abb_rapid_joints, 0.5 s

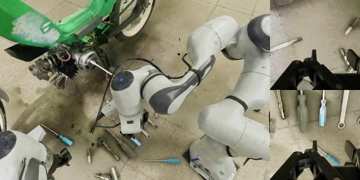R joints -66 71 105 -153 -58 97 -103, 247 -80 156, -17 -4 -98, 14 -99 1, 54. L joints -27 -41 18 -167 14 126 150, 298 244 196, 0 0 -100, 14 -99 0, 59. Camera 50 86 904, 42 -33 -85, -61 -79 0
T_ROB_R: MoveAbsJ [-66.2,70.8,105.5,-152.7,-57.7,97.1,-103.4], vmax, fine, tool0;
T_ROB_R: g_MoveTo 53.7;
T_ROB_L: MoveAbsJ [-26.5,-41.4,18.1,-167.1,14.0,126.4,149.7], vmax, fine, tool0;
T_ROB_L: g_MoveTo 59.2;

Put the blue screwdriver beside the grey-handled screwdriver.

T_ROB_R: MoveAbsJ [-66.0,71.8,105.4,-152.9,-57.9,97.0,-103.1], vmax, fine, tool0;
T_ROB_R: g_MoveTo 53.3;
T_ROB_L: g_MoveTo 59.0;
